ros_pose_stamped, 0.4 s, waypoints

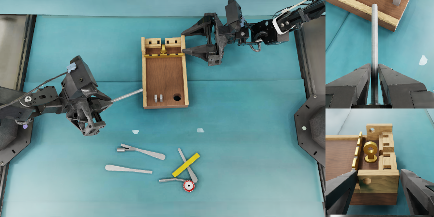R 258 -64 51, -5 99 -14, 100 5 -1, 45. L 59 145 87, 29 -60 -74, -87 -48 6, 7. Camera -134 -1 685, 28 1 -96, 1 -100 0
right_pose: {position: {x: 0.2582, y: -0.0638, z: 0.0513}, orientation: {x: -0.523, y: -0.543, z: -0.451, w: 0.478}}
right_gripper: {position: 0.0448}
left_pose: {position: {x: 0.0591, y: 0.1450, z: 0.0871}, orientation: {x: 0.809, y: -0.466, z: 0.294, w: 0.204}}
left_gripper: {position: 0.0070}

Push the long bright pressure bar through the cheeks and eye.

right_pose: {position: {x: 0.2590, y: -0.0643, z: 0.0519}, orientation: {x: -0.521, y: -0.547, z: -0.448, w: 0.478}}
right_gripper: {position: 0.0000}
left_pose: {position: {x: 0.1101, y: 0.1625, z: 0.0844}, orientation: {x: 0.806, y: -0.473, z: 0.292, w: 0.205}}
left_gripper: {position: 0.0000}
